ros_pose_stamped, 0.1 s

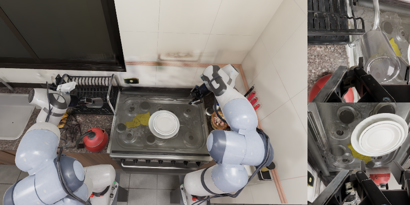R 508 -254 321, -10 54 -83, -99 -3 10, 48. L 448 410 338, 40 -46 -79, -8 -88 47, 58. Camera -95 -1 1251, 53 -1 -85, 3 -100 3
right_pose: {position: {x: 0.5082, y: -0.2538, z: 0.3209}, orientation: {x: -0.677, y: 0.677, z: 0.238, w: 0.164}}
right_gripper: {position: 0.0483}
left_pose: {position: {x: 0.4478, y: 0.4099, z: 0.3382}, orientation: {x: 0.947, y: 0.012, z: 0.210, w: 0.243}}
left_gripper: {position: 0.0578}

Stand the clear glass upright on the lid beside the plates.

right_pose: {position: {x: 0.5029, y: -0.2081, z: 0.3133}, orientation: {x: -0.669, y: 0.658, z: 0.280, w: 0.202}}
right_gripper: {position: 0.0581}
left_pose: {position: {x: 0.4466, y: 0.3258, z: 0.3500}, orientation: {x: 0.935, y: -0.062, z: 0.184, w: 0.297}}
left_gripper: {position: 0.0174}
